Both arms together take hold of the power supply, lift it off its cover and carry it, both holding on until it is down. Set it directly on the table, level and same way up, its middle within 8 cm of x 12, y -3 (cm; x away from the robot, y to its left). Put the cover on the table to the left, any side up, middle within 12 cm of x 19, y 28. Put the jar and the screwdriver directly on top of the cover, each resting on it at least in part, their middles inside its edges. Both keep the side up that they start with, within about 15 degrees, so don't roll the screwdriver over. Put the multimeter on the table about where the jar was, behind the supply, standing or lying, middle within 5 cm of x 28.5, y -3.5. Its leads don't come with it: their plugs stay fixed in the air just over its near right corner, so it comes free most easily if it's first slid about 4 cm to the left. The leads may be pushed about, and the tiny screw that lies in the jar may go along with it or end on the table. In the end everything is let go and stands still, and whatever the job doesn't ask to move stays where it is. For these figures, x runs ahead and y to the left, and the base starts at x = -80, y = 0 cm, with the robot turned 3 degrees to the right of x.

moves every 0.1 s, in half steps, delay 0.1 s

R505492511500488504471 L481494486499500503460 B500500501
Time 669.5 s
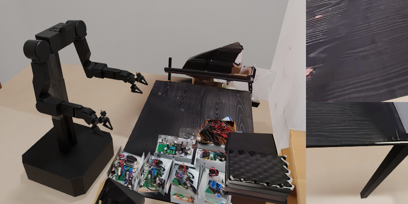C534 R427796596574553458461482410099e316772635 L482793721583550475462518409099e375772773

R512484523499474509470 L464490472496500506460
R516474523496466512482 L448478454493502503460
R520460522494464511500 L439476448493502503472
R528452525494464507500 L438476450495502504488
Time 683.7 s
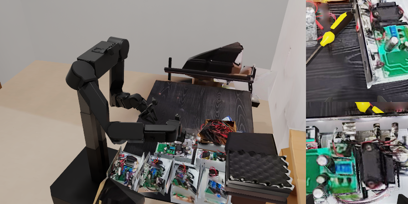C534 R527770552512589545597501474069e453722513 L501769590566567466466487407037e444776665

B520492500
B520492500
B515494500
B510495500
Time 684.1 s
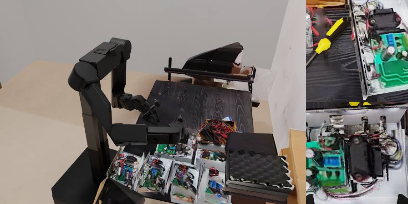C534 R531770548512589545597501474069e457722510 L505769586566567466466487407037e447776662

B506497500
hold
hold
hold
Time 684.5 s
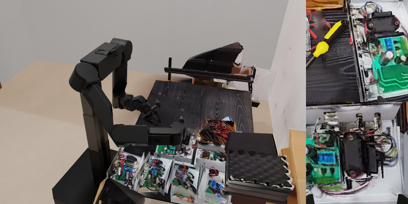C534 R532770547512589545597501474069e459723509 L506769585566567466466487407037e449776660

hold
R506524504496494502500 L505518491502494504500
R510550509494486500500 L512538482504488509500
R517562525499492503500 L514556470505486513500
R514564538505496502500e526526541 L519558468504482514500e526494459
R503566533506500504500e516512523 L522560475505486511500e543494473
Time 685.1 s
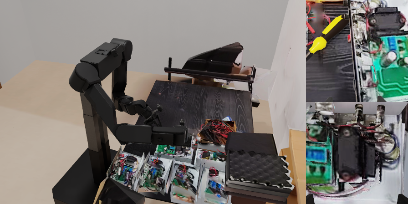C534 R535779548509591541598498482069e462726514 L508776581565570472474486404037e449775655

R499558524 L530554474507496506500
R499552524 L523548484504498505500
R498552531 L523544493
R496552526e516494513 L524536496e548494506
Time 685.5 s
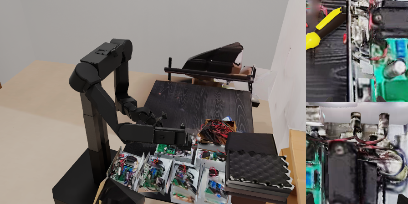C534 R536789553509590542598499481069e465728518 L513786576564573476478487403037e457774651

R494548522e517490510 L526530495e557492506
R492530508497498503500 L523512499506504493500
R504504498 L503512503
R506498498 L494510500
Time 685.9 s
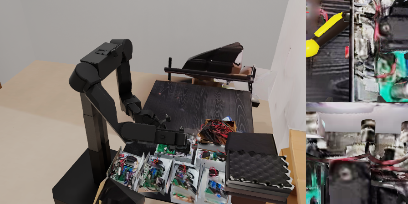C534 R535796556507590543598501481069e467728520 L518788575564573477480487403037e463773651

R504496498 L494510502
R504498498 L494510502
R504498498 L494508502
R504498498498498501460 L494508502501500502462
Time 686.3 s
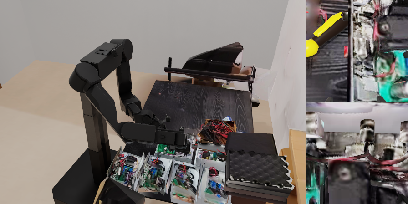C534 R535796556508590543598501481069e467727520 L518789575564573477480487403037e463773652

R504496498498498501460 L495506504501500502462
R504496500500500500460 L497506503501500502476
R502500504502500499465 L497502499
R505500502501502497473 L496502500
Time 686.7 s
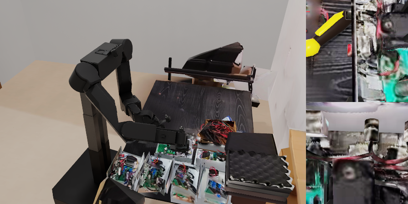C534 R535796556506591542599501483028e467727520 L518789576565573477480487403004e463773652

R504500500499502498473 L496502500
R504500500502502499473 L496502500
R500482506 L492484506
R496462512 L488464512
R496452517 L486452514
